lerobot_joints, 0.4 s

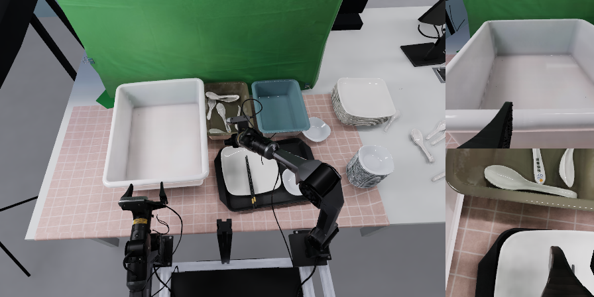R joints 40 105 -80 -23 43 45, 386 -43 142, 51 9 -86, 16 -99 -2, 29. L joints 1 1 -2 -2 16 4, 181 303 184, 98 3 -19, 3 -100 -3, 100. Camera -159 36 1055, 48 -1 -87, -4 -100 -1
{"right_j1.pos": 40.4, "right_j2.pos": 104.6, "right_j3.pos": -80.4, "right_j4.pos": -23.1, "right_j5.pos": 43.3, "right_j6.pos": 45.5, "right_grip.pos": 29, "left_j1.pos": 1.4, "left_j2.pos": 0.6, "left_j3.pos": -1.6, "left_j4.pos": -2.1, "left_j5.pos": 15.9, "left_j6.pos": 3.5, "left_grip.pos": 100}

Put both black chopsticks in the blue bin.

{"right_j1.pos": 46.8, "right_j2.pos": 95.2, "right_j3.pos": -66.1, "right_j4.pos": -27.5, "right_j5.pos": 45.6, "right_j6.pos": 57.8, "right_grip.pos": 30, "left_j1.pos": 1.4, "left_j2.pos": 0.5, "left_j3.pos": -1.6, "left_j4.pos": -2.1, "left_j5.pos": 15.9, "left_j6.pos": 3.5, "left_grip.pos": 100}
